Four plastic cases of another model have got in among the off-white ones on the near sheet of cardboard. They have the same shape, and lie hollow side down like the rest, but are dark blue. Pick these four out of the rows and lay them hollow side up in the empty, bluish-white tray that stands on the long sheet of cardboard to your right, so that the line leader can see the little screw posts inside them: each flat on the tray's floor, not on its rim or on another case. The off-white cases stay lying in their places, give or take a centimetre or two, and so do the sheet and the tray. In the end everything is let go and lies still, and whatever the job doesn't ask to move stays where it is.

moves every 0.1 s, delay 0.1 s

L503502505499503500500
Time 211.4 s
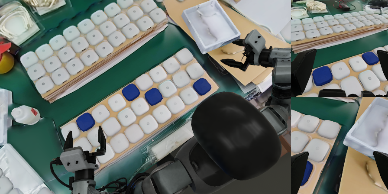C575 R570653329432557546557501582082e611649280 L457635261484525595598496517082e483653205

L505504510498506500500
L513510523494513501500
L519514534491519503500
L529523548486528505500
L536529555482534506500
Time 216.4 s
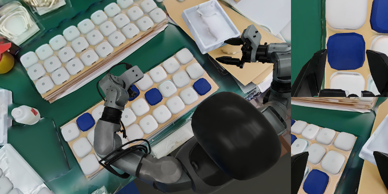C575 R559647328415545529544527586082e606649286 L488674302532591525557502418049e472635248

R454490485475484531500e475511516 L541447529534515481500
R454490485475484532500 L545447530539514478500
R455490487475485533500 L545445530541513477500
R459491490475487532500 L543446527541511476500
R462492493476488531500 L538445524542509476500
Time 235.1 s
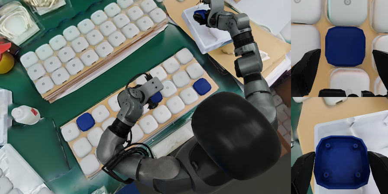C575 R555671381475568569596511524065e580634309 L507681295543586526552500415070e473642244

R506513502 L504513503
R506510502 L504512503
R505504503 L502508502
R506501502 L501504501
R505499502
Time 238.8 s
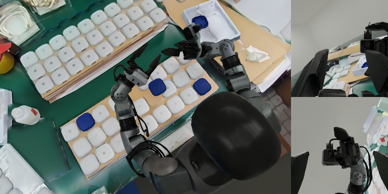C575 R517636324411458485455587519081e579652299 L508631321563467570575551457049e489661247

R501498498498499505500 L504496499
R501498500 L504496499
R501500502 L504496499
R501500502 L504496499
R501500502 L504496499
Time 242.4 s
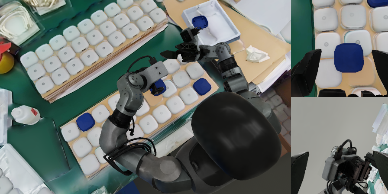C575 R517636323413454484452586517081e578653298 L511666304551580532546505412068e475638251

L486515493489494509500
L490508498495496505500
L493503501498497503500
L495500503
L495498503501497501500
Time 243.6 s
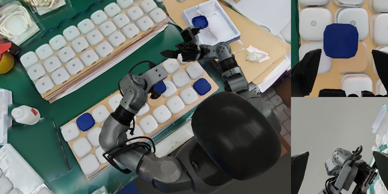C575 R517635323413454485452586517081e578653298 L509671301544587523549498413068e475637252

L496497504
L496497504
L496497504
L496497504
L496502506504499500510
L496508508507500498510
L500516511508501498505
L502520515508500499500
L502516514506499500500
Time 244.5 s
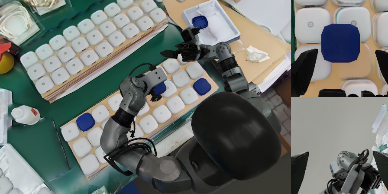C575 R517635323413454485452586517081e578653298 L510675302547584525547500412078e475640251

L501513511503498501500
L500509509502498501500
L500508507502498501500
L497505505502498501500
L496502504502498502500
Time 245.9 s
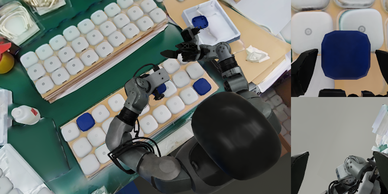C575 R517635323413454485452586517081e578653298 L513682305547584528547503412078e478644252

L496498503
L497498502
L498499501
hold
hold
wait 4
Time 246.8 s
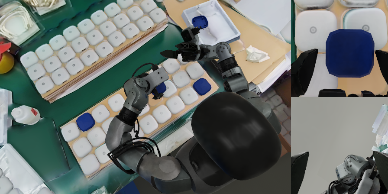C575 R517635323413454485452586517081e578653298 L512681306546584530548505412078e478644252

L502502499
L503503498
L503502498
L502501499
L502500500499500499471
L501500500499500499471
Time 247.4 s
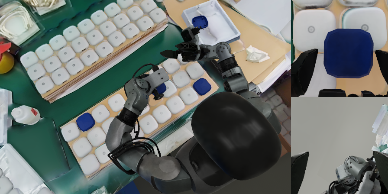C575 R517635323413454485452586517081e578653298 L512682305546584530548505413072e478645252

L501501500500500499483
L502500500500500499485
L502500500500501500485
L502500500499501500485
L502495499
L502490499
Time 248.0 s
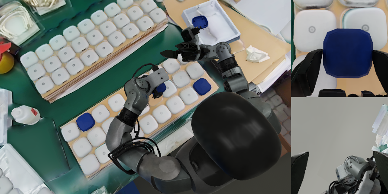C575 R517635323413454485452586517081e578653298 L512681306545584530549505413065e477644251

L500478500502501498490
L498468500505501496490
L491463502517501489490
L486463503527501483490
L481458506536502478490
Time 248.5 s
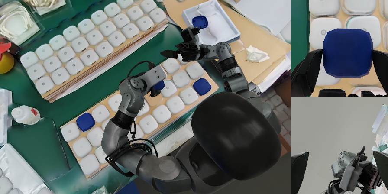C575 R517635323413454485452586517081e578653298 L509672305550577539550511414065e476643248

L482448512543503476490
L492437522544503476490
L504427532545503477490
R501500500 L514426534544503477490
R502499501500501501500 L514435530541501476490
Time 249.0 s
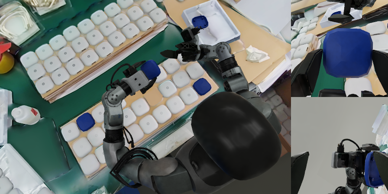C575 R517635323413454485452586517081e578653298 L506650314569523568556542429065e478653239

R503498503 L510449522534500478490
R504497504500503502500 L507461515529499482490
R504498504499503502500 L503476508520498488490
R503499503499503502500 L504484504514499492490
R502499502 L502492501507500496490
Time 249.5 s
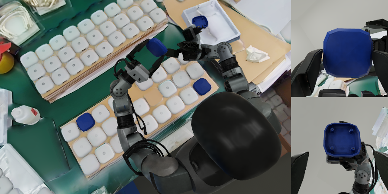C575 R518635324413453487451585518081e579653298 L510631323568472568570553452065e487658249

L503496500503501498490
L503498499
L504498499
L504498499
L504498499
L504499499
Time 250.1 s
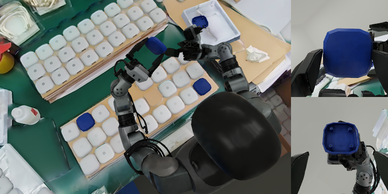C575 R519635325413452488450585519081e578653298 L509630323566468568572553455065e488658250

L504498499
L504499499
L504498499
L504498499
L504499499
L504499499
R496498499501499500500 L504499499
R492496499 L504498499
R481491498501498498500 L504498499
R473488498501497497500 L504499499
R473486497501498498500 L503499499
R476489497 L503499499
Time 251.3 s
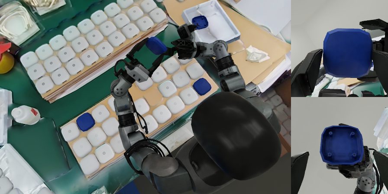C575 R512631324413453485450585519081e575652299 L509630323567468567572553454065e488658250

R483492498 L503499499
R487491499 L503499499
R493495500 L503499499
R496497499 L502499499
R498499500500499500468 L501499500
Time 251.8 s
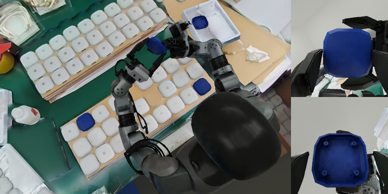C575 R506628323413454485451585519081e570651299 L510630323567468567571553454065e488658250

R498498499500499500468 L501499500
R498499500500499499481
R498501500500500499486
R498502500500500499486
R498501500500500499486
R498501500 L501500500500501500514
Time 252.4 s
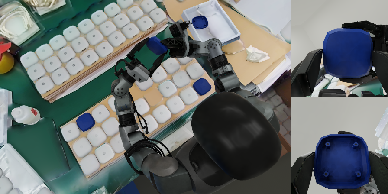C575 R506627323413452484450585518065e570651300 L510630323567467567572553454065e488658250

R498502500 L501500500500501500511
R498501499 L501500500500500500508
hold
hold
L499502501
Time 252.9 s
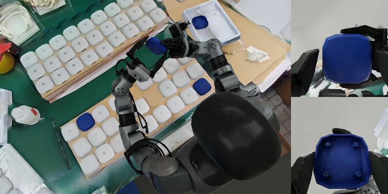C575 R505628323413453485451585518065e570651299 L511629323567467566571553454075e488658250

R504501502 L495505497
R508503506 L491506494
R517509514501501495490 L481511485497500503500
R522514521503503490490 L473513477496500505500
R523515527507508479490 L472518477486501514500
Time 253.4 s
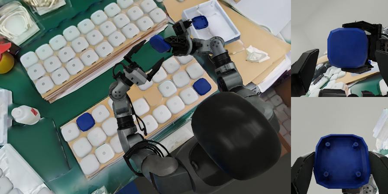C575 R511629328411457486455587522065e574648302 L506633318568472567569554452075e485657246

R519516527509512470490 L477520480478502521500
R521516531511516464490 L475523482471501527500
R525513532512517464490 L474525481468501527500
R530513535512518464490 L465528479467499527494
R535514538512519464490 L456530476466496528494
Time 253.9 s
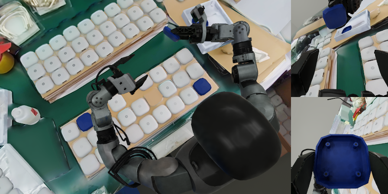C575 R519637340400503503503592540065e581641306 L496641310572520567549554431074e474648238

R540516540512519464490e518471505 L446533472466492528500
R544519542512520463490e516472503 L439535468466490527500
R549522543512522463490 L435535464467488526500
R549524541511522464490 L433534462468487525500
R558525543512524463490 L432533458469485524500
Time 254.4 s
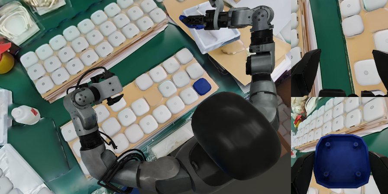C575 R535645357420549534560565547065e587630308 L474654296547575547538532413070e469634234

R561522543514524463490 L432532455470484523500
R564521541514524464490 L435532452472483521500
R564519539514523465490 L440531451473484519500
R558516533512520470490 L449527456477486515500
R552513527510518474490 L455520461482487513500
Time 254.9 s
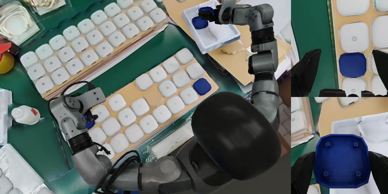C575 R558655375467569565594516530065e588628308 L449668278513598516548508413070e468627232

R539510519507513481490 L467513471488490510500
R529507513505510487490 L477508480492493507500
R519502508503506492490 L486504489496495504500
R512500504502504496490 L491501493498496502500
R509499502501503497490 L494499496499497502500e500495499
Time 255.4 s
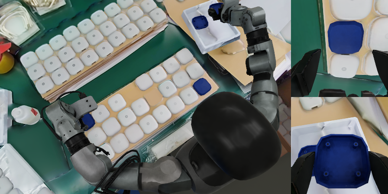C575 R569660381491567573598494517065e587629308 L440673269502600501556500417070e468627233

R506498502 L495499496
R505497502 L496499496
R505497502 L496500495500497500500
R506497502 L496498496
R506497502 L495498496501497500500
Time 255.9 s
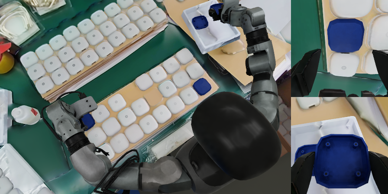C575 R569660381492567574598493517065e587629308 L439673269501600500556499417070e468626233

R506497502 L495498496501497500500
R506497502 L495498497501497500500
R506497502 L495498497501497501500
R505497502 L495498497500497501500
R505498502 L496498497
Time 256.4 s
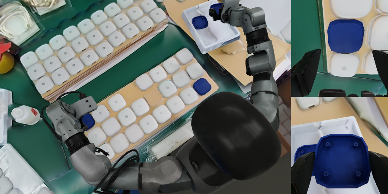C575 R569660381492567574598493517065e587629308 L439673269501600500555500417070e468626233

R505498502 L495498496500497500500
R504497502 L495498497501497501500
R505498501 L495498497501497501500
R505498501 L496498497
R506503504 L497504497500497500500
R508508507 L498510497500497500500
R512522510499502499490 L499520498500497500500
R513532511 L499526499
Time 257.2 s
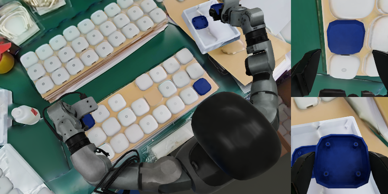C575 R570663383492567574598494516065e586630308 L440677268501600500556499417070e468627233

R514531507 L498523499
R512523503 L496516498501497501500
R508514502 L495511497501497501500
R506512500 L495510497501497501500
R506507500 L495506497500497501500
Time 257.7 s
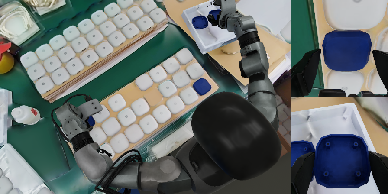C575 R572673384493568573599494515065e583632308 L441684269501600500555500417070e468630234

R505503501 L495502496e500496500
R502499502 L495501496e500495500
R503499501 L496501496
R504499501 L496501495500497500500
R503499501 L496500495500497500500
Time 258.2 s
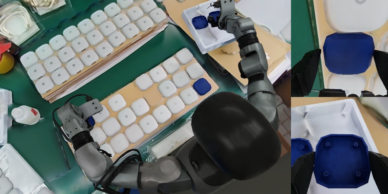C575 R573675384493568573599494515065e583633308 L441685270500600501555500417069e468630234

R503499500 L496500495
R504499501 L495500495500497500500
R503498501 L495500495499497500500
R504499500 L495500495
R504499501 L495500495
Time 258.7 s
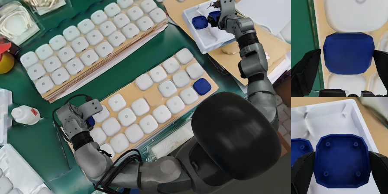C575 R573675384493568573599494515065e583633308 L441685270501600501555500417069e468630234

R503498501 L495500495
R505499500 L495500495500497501500
R504499500 L495500495500497501500
R503499501 L496500495
R505498501 L495500494499497501500
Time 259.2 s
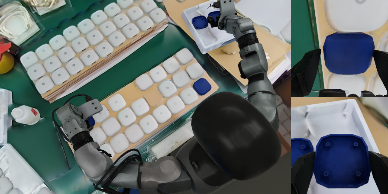C575 R572675384492568573599494516065e583633308 L441685270501600501555500417069e468630234

R505499501 L495500494499497501500
R504499501 L494500494499497501500
R505498501 L495500494499497501500
R504498501 L495500494499497501500
R503498501 L495500494499497501500
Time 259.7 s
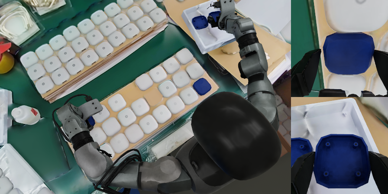C575 R573675384493568573599494515065e583633308 L441685270501600501556501417069e468630234

R504498501500501499514 L494500494499497500480
R503498501 L494500494499497500480
R504498501 L496500496500498501485
R504499500500500498492 L496500496500497501485
R503499500500500498491 L496500496500497501485
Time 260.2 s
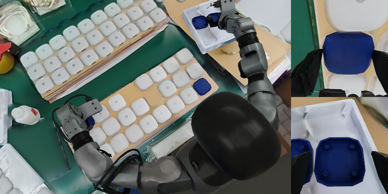C575 R573675384493568573599495514075e583632308 L440685270501600501555501417065e468630234

R503499501500500498494 L496500495
R504499500 L496500495
R505500500 L496500495
R504499500 L496500495
R504494500 L496494495
